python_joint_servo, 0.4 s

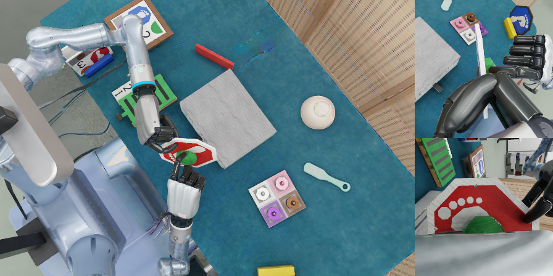R joints 20 -107 16 -77 -129 90 -31, 316 -43 289, 43 84 -34, 13 32 94, 49, tips -24 85 126, -41 123 148, -39 76 93, -50 75 74, -64 75 60. L joints -51 -93 -69 -49 14 -97 165, 322 -1 330, 20 -67 -72, -71 -60 36, 6, tips 8 98 112, 33 102 143, 30 71 85, 43 79 70, 57 75 56. Camera 304 -154 1217, 10 14 -99, 82 -58 0
right.servo_j([0.346, -1.865, 0.271, -1.346, -2.251, 1.576, -0.544])
right.gripper.move(0.049)
right.move_thumb(-0.024, 0.085, 0.126)
right.move_index(-0.041, 0.123, 0.148)
right.move_middle(-0.039, 0.076, 0.093)
right.move_ring(-0.050, 0.075, 0.074)
right.move_little(-0.064, 0.075, 0.060)
left.servo_j([-0.895, -1.626, -1.196, -0.856, 0.245, -1.692, 2.874])
left.gripper.move(0.006)
left.move_thumb(0.008, 0.098, 0.112)
left.move_index(0.033, 0.102, 0.143)
left.move_middle(0.030, 0.071, 0.085)
left.move_ring(0.043, 0.079, 0.070)
left.move_little(0.057, 0.075, 0.056)

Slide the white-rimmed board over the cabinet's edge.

right.servo_j([0.364, -1.890, 0.280, -1.294, -2.250, 1.600, -0.510])
right.gripper.move(0.029)
left.servo_j([-0.896, -1.626, -1.195, -0.854, 0.244, -1.695, 2.875])
left.gripper.move(0.000)
